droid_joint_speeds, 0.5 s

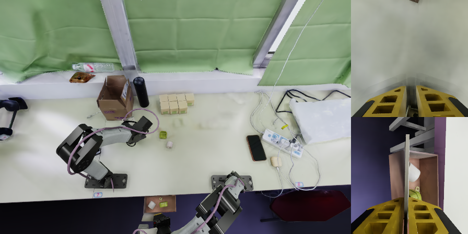R joints 129 125 81 -50 41 31, -157 52 21, 53 38 -76, 81 4 58, 4. L joints -39 91 37 -25 -25 -62, 249 201 13, 41 22 -89, 44 -90 -2, 11. Camera -139 -20 967, 47 -1 -88, 1 -100 1

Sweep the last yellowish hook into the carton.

[0.00, 0.00, 0.00, 0.00, 0.00, 0.00, 1.00, -0.52, -0.06, -0.05, -0.26, -0.08, -0.57, 0.89]
